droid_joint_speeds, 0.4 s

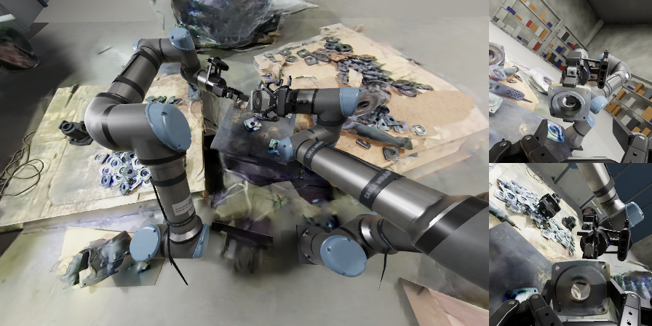R joints -61 -97 -119 10 124 -68, 531 -33 155, 39 84 -37, 67 1 74, 76. L joints -87 -132 -53 -175 35 141, 539 18 155, -53 -85 1, -65 42 63, 88. Camera 96 -23 567, 38 5 -93, 5 -100 -3

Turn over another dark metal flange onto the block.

[0.10, -0.04, -0.11, 0.45, -0.23, 0.34, 0.39, -0.03, -0.11, 0.07, -0.31, -0.01, 0.17, 0.00]
